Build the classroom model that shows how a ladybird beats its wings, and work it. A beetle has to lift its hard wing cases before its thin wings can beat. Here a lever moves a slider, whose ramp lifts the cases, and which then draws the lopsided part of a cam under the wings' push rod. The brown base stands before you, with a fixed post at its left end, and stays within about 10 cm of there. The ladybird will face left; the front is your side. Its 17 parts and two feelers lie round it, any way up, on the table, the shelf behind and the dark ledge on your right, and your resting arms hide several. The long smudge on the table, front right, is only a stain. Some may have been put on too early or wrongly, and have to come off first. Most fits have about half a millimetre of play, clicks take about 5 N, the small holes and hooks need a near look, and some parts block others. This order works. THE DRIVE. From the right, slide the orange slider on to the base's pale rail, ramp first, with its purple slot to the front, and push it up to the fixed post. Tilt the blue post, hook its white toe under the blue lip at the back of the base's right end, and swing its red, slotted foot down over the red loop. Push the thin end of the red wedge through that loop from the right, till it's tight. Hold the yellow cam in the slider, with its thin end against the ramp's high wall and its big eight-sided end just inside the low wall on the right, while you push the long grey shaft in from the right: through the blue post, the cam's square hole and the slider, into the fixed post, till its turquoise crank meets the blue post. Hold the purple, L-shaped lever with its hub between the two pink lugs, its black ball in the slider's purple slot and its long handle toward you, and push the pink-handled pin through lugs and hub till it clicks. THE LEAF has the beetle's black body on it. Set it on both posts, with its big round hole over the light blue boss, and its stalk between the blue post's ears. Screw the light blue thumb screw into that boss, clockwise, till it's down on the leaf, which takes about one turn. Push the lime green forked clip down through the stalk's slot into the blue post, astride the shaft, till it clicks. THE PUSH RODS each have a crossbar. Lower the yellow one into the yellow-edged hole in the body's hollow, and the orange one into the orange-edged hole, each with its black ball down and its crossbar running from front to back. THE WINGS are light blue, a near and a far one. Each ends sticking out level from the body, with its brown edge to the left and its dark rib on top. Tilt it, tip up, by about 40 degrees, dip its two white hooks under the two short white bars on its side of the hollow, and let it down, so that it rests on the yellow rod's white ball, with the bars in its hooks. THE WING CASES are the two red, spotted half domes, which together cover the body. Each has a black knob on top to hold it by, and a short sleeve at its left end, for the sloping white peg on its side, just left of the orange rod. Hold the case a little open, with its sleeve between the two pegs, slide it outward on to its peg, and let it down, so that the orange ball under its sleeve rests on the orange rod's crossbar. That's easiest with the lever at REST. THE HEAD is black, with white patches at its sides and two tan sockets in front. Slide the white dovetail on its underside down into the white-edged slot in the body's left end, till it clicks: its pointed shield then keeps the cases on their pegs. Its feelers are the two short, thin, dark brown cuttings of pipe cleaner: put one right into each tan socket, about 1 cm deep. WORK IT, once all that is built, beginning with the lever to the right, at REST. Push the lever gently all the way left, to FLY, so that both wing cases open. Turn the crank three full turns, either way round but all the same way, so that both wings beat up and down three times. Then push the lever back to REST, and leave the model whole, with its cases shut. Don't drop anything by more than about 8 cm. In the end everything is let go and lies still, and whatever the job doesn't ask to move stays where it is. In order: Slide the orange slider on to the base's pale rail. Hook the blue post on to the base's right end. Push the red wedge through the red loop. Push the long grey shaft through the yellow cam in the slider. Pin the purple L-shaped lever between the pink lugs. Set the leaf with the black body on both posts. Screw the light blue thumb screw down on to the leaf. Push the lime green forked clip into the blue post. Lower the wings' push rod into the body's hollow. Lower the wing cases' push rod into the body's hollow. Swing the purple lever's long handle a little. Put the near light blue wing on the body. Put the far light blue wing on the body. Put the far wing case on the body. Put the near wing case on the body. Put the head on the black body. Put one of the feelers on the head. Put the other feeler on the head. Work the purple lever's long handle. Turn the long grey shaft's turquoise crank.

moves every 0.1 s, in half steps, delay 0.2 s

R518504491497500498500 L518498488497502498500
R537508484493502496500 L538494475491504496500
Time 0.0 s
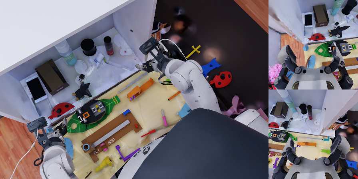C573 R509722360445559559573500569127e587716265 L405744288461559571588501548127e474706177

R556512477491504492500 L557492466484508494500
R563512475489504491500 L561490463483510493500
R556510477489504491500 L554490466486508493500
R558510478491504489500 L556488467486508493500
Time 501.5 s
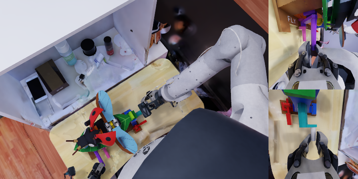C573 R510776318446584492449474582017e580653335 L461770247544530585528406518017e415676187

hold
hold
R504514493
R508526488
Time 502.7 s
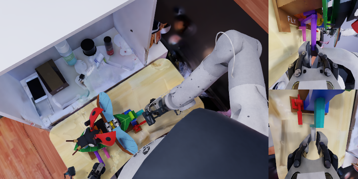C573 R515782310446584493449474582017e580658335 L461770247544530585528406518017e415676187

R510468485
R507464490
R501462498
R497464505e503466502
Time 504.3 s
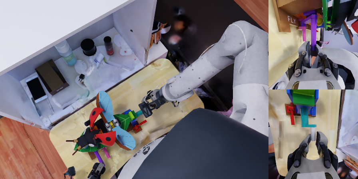C573 R511771318446584492449474582017e580649336 L461770247544530585528406518017e415676187

R503536495
R507534490
R511528483
R513524477
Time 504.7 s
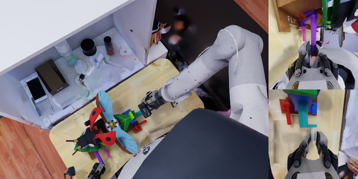C573 R510778318446584492449474582017e578654336 L461770247544530585528406518017e415676187

R509514482
R511508483
R512504482
R516506477e493502500
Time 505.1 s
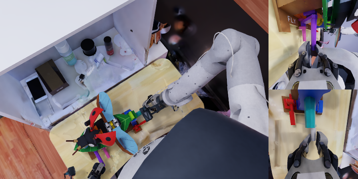C573 R512781315446584493449474582017e577657335 L461770247544530585528406518017e415676187

R511504483e493500500
R507500486
R507498486
R508496484
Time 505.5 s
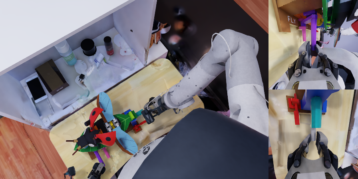C573 R514782312446584493449474582017e576657335 L461770247544530585528406518017e415676187

R510494485
R509494487
R504498493
hold
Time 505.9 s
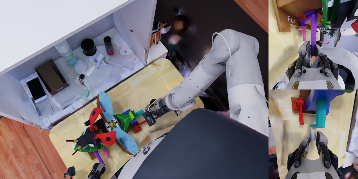C573 R515781309446584492449474582017e577657335 L461770247544530585528406518017e415676187

hold
hold
L503498502499500502500
L506498506497500505500
L507496507497500505500
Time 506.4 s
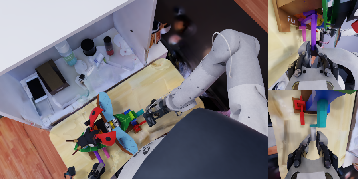C573 R516781309446584492449474582017e577657335 L461770247544530585528406519017e415675187

L509496508497502505500
L509496511498502506500
L509496511498500506500
L511494512496500507500
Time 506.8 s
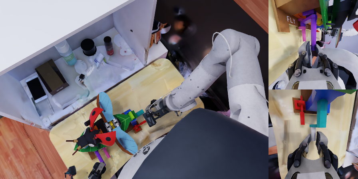C573 R516781309446584493449474582017e577657335 L462770248543533584531407521017e414674186

L514492514496502507500
L519492518497502508500e496490492
L524490518496500509500e497492491
L527490521494498508500
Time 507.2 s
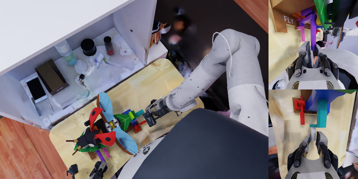C573 R516781309446584493449474582017e577657335 L464769249542538582536410523017e413671186

L527492521494500508500
L527494521494502508500
L528496519496502507500
L528498519497500508500
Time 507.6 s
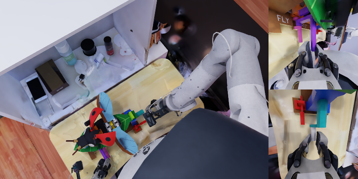C573 R516781309446584493449474582017e577657335 L468769252538545581543414528018e412670185

L530500520497500508505
L528502519496500507500
L526504515496502507500
L519502511
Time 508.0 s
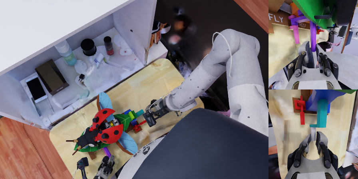C573 R516781309446584493449474582017e577657335 L473769255534550579549418531019e412671187

L515500510499500502500
L514500507499500502500
L514502507499500502500
L514502507497500501500
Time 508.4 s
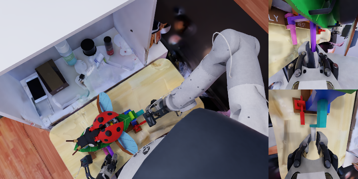C573 R516781309446584493449474582017e577657335 L475771257533554578552421532019e413672189

L514502507497502501500
L514502507499502502500
L511500505
L508498503
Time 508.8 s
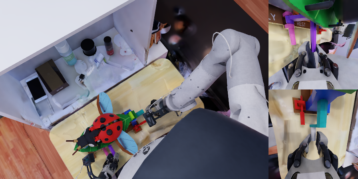C573 R516781309446584493449474582017e577657335 L477772258531556577554423534018e413673190

L506496502
L506496502
L506496502
L506496502
L506496502
L504498501
L504498501
L504498501
hold
R500500500500500500522 L503498499500500500520
R500500500500500500522 L503498499500500500520
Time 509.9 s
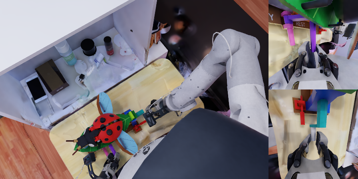C573 R516781309446584493449474582017e577657335 L477772258531556577554423534018e414674191

R509486501500500500516 L493492486500500500515
R517472504 L485484473
R529454507 L476476457
R535442509 L475468452
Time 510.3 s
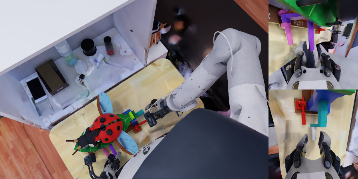C573 R517780308446584492449475582037e578655335 L478770257532555577554423533037e413673189

R523460508 L481480468
R526456515 L475472466
R540442519 L462454453
R539442521 L458456451
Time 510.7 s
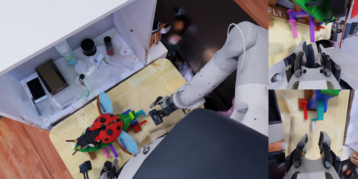C573 R523771309446584492448475582037e586647335 L475765249532555577554422533037e411666183

R528452519 L467464463
R516472513e510468492 L479480481
R504490508e496486499 L488496492
L496500499
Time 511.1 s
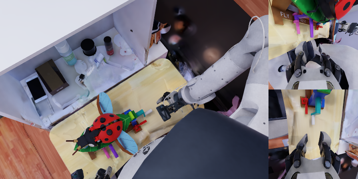C573 R530761312446584492449475582037e594637333 L469757241532555577554423533037e409657174

L497502498
L496502499
L496502499
L497502498
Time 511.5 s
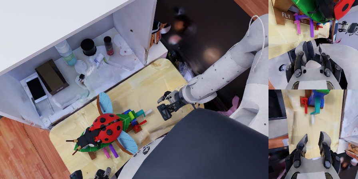C573 R530761313446584492449475582037e594636333 L469756241532555577554423533037e409656173

L497502498
hold
hold
hold
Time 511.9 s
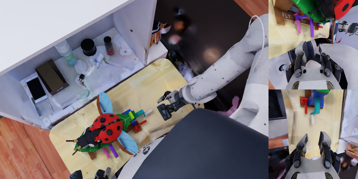C573 R530761313446584492449475582037e593636333 L468756241532556577554423533037e409655173

hold
hold
hold
hold
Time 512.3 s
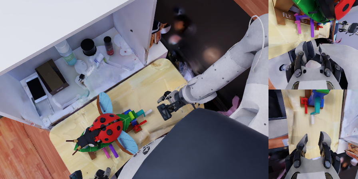C573 R530760313446584492449475582037e593636333 L468757241532556577554423534037e409655173

hold
hold
hold
hold
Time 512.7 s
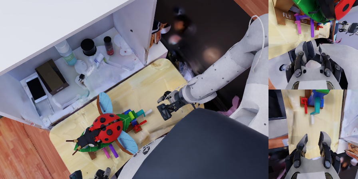C573 R530761313446584492449475582037e593635333 L468757241532556577554423534037e409655173

done
